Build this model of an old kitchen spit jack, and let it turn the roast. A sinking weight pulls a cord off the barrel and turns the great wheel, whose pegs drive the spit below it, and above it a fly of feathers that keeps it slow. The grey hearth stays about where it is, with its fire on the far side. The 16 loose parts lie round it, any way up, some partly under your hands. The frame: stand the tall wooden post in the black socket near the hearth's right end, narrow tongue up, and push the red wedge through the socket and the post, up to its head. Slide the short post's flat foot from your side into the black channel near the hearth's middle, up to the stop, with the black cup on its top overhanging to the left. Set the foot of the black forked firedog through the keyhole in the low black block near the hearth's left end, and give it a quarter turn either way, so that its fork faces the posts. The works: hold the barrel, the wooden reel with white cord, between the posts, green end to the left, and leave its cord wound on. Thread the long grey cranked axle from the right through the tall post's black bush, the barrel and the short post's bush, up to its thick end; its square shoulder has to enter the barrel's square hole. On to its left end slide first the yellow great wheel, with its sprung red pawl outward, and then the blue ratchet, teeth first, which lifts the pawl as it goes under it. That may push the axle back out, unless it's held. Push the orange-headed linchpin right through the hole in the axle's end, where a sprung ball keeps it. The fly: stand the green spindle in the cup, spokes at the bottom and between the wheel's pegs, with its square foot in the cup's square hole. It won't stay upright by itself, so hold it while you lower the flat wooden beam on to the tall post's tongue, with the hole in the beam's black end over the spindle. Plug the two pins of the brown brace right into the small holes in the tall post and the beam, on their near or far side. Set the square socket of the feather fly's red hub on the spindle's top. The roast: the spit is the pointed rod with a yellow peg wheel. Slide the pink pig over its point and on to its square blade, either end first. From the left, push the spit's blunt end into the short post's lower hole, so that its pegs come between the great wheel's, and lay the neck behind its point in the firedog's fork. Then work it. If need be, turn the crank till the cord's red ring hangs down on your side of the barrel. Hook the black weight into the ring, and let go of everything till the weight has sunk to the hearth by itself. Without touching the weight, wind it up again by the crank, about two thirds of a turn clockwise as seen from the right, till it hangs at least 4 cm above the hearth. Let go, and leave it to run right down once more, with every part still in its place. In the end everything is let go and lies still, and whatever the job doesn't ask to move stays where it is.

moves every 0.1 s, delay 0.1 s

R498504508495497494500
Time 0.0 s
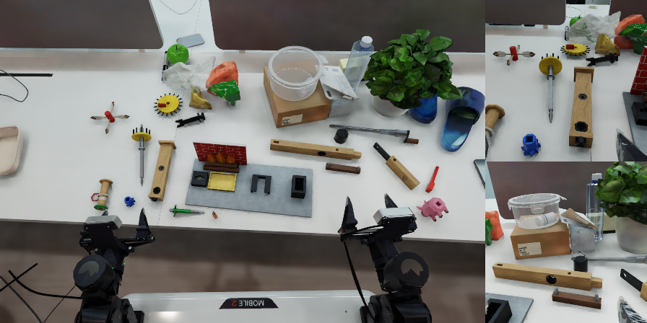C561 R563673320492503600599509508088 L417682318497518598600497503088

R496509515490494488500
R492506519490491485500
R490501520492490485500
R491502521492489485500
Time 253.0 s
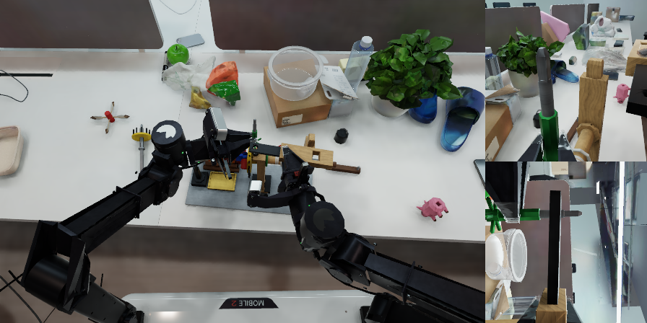C561 R513639334477499597507400501016 L499649348596503527527498404011

R499496509502500502490 L501506498
R499496509 L501508498
R499497508 L501507498
R500497508 L501507498
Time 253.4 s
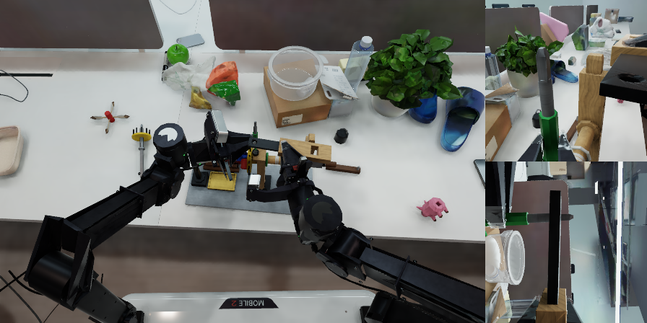C561 R513639337477499597507400500016 L499652348596502527527498404011

R500497508502499503490 L500507498
R499496506502499503490 L500504499
R498496503501500503490 L500501499
R498496501
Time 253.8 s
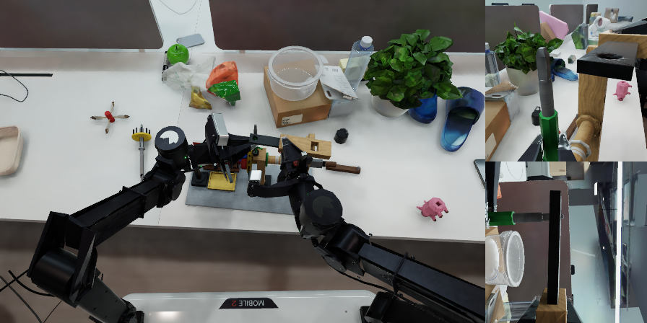C561 R514640339477498597507400500016 L499654348596502527527498404011

R499497501
hold
hold
R500497500
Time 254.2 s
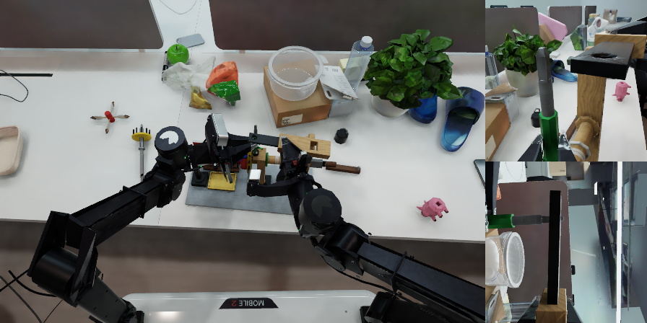C561 R513639339477498597508400500016 L499654348597501526526499403011

R500497500
hold
hold
hold
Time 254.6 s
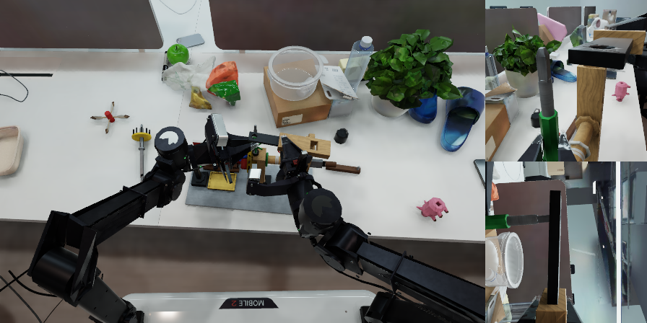C561 R513639339477497597509400499016 L499654347597501526526500403011

hold
L500501500
L500503499500501501490
L501503499
L501504500
L500506500
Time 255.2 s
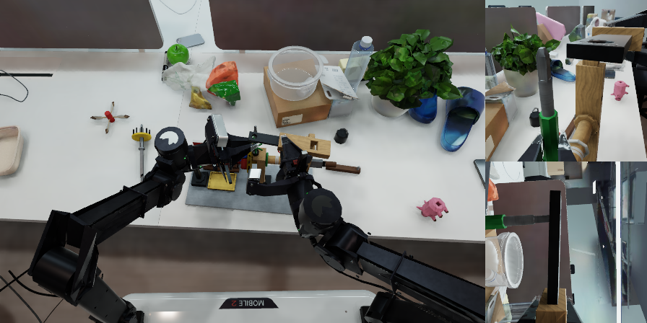C561 R513639339477497597509400499016 L499654347597501525525499403011

L500507500
L500505500
L500505500
L500507500
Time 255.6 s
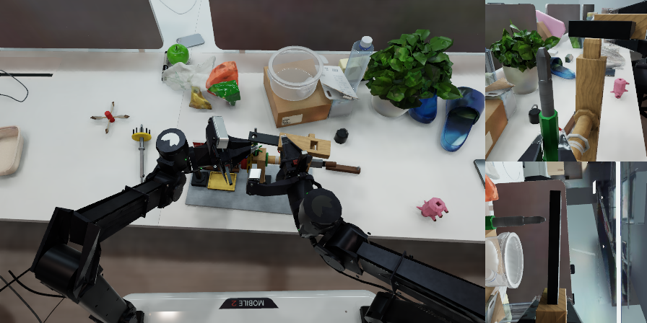C561 R513639339477497597509400499016 L499656347597501525525499403011

L500507500
L500505499
L500503499
L500503500
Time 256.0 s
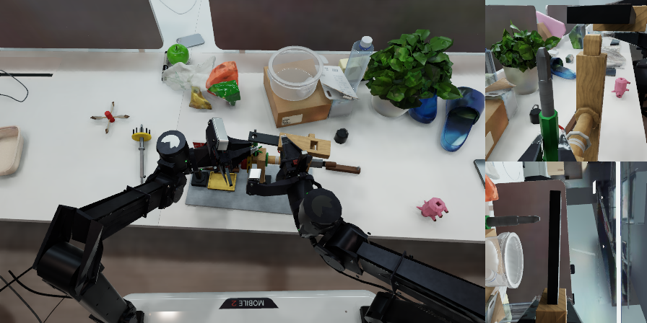C561 R513639339477497597509400499016 L499657347597501525525500403011

L501503500
L501503499
L500503499
L501502500
L501502500
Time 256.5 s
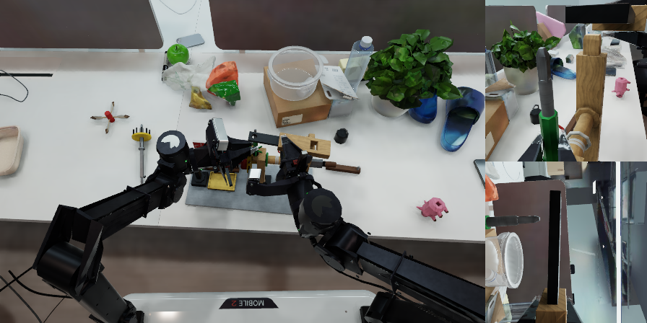C561 R513639339477497597509400499016 L499657347597501525525500403011

L500502500
L500502500
L500502500
L500500500500500500490
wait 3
R501500506500498500490
R501501511
R500501513500497500490
R499501507500497500490
R499500506
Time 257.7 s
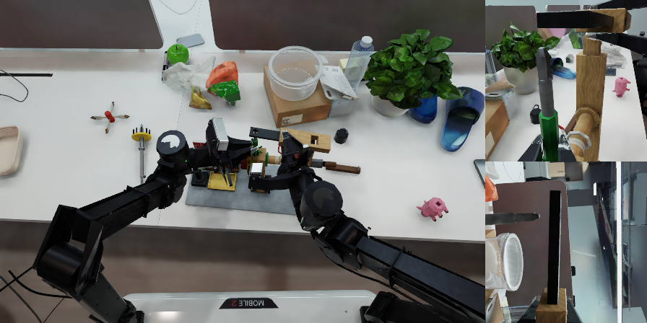C561 R514639343476498597509400500016 L499657347597501525525500403011

R500500506
R500501507500498500490
R500501508
R500501508
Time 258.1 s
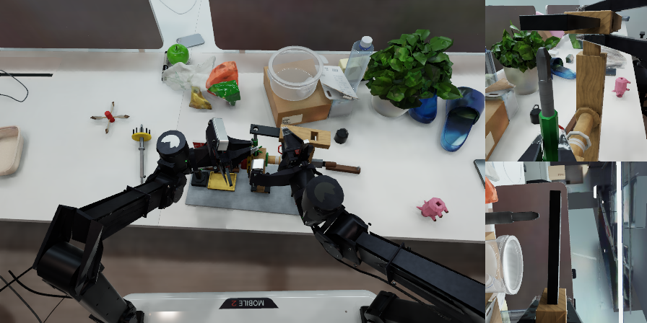C561 R514639345474498597509400500016 L499657347597501525525500403011

R500501505500498500490
R499500502
hold
hold
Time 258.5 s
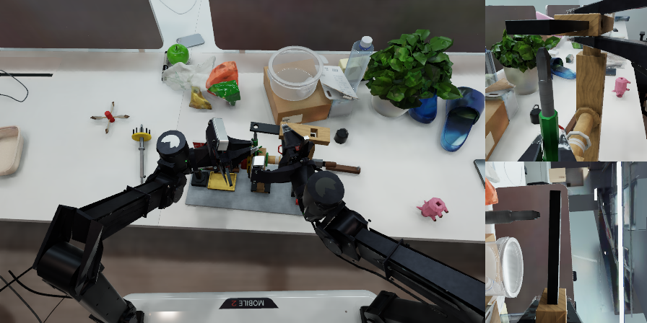C561 R514640347473498596509400500016 L499657347597501525525500403011

hold
hold
R500501500
R500501501
R500502501499500499490
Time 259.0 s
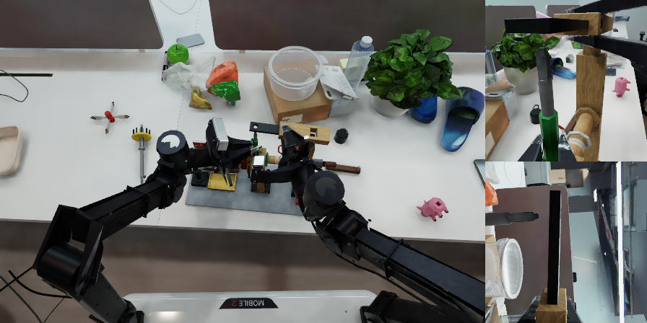C561 R514640347473498596509400500016 L499657347597501525525500403011

R500502500
R501505500498500499490
R501508500498500498490
R500508500
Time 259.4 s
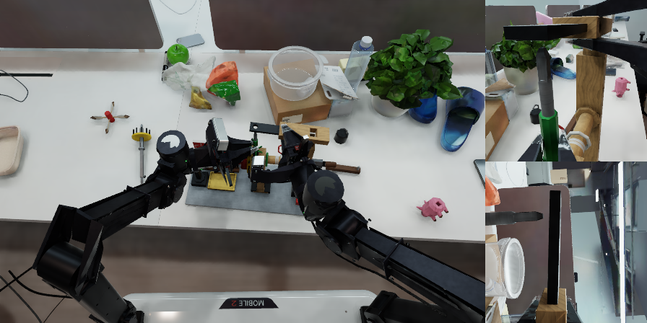C561 R514640347473499596508400501016 L499657347597501525525500403011

R500509500499500496490
R500510500500500495490
R501511500500500494490
R501511499500500494490
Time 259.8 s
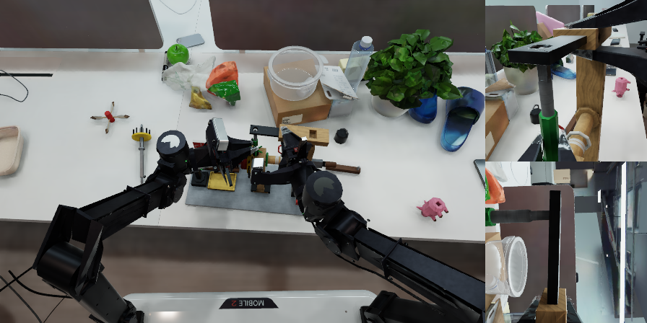C561 R514643347472500596505400502016 L499657347597501525525500403011

R501508500500500495490
R500507500
R500508500
R500509500
